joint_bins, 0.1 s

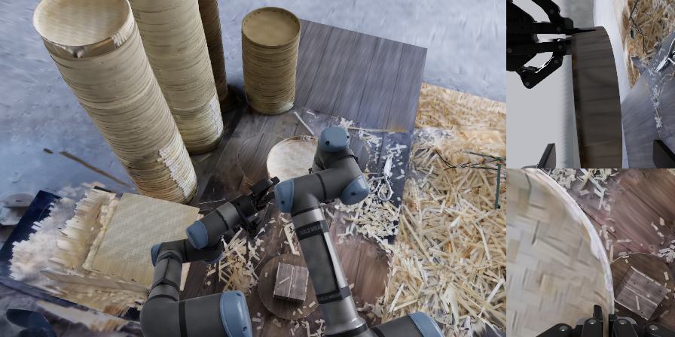R joints -52 -110 -53 -107 90 87, 576 21 406, 0 -1 -100, -76 -64 1, 7. L joints -59 -94 -130 35 26 98, 571 156 396, 83 -55 -7, -6 4 -100, 88. Camera -38 14 1502, 50 18 -85, 35 -94 0

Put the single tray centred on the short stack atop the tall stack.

128 128 128 128 128 128 0 127 127 129 129 129 127 255
